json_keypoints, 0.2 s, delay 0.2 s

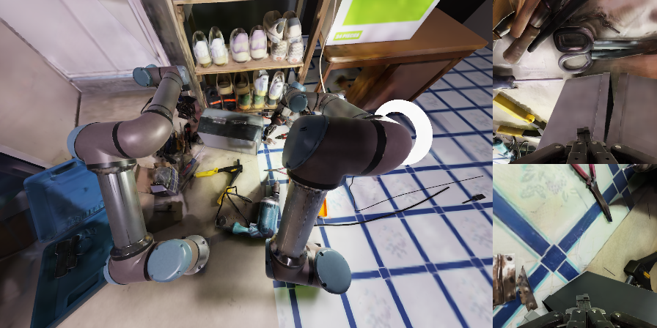R 615 -72 103, -33 45 -83, -69 49 53, 0. L 687 350 164, -38 -58 -72, 89 -43 -13, 0. Camera 77 -3 770, 47 5 -88, 5 -100 -3
{"right": {"points": [653.8, -126.0, 202.6, 621.5, -77.2, 97.4, 607.7, -67.3, 108.1]}, "left": {"points": [733.2, 419.9, 249.8, 696.3, 345.5, 162.6, 678.3, 354.2, 165.1]}}

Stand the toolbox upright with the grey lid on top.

{"right": {"points": [653.7, -124.0, 202.6, 621.6, -75.2, 97.3, 607.5, -65.2, 108.2]}, "left": {"points": [736.4, 410.7, 213.7, 694.5, 337.5, 127.8, 676.8, 346.2, 131.3]}}
